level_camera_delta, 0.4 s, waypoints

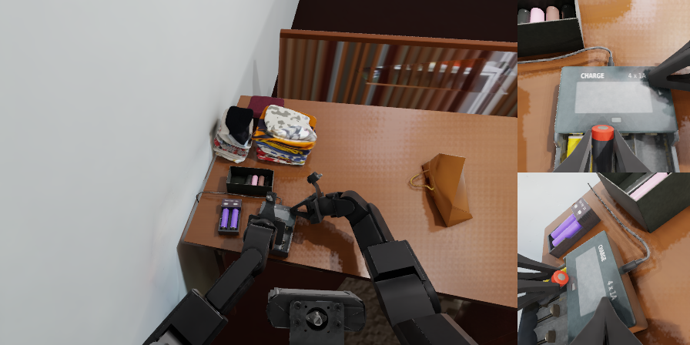R 99 827 526, -87 46 15, 41 53 74, 0. L 27 821 483, 19 70 68, 96 0 -27, 18. Camera 871, -1 77 63, 100 1 0

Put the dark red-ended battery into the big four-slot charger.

R506522489495500497500 L501514488484500505482
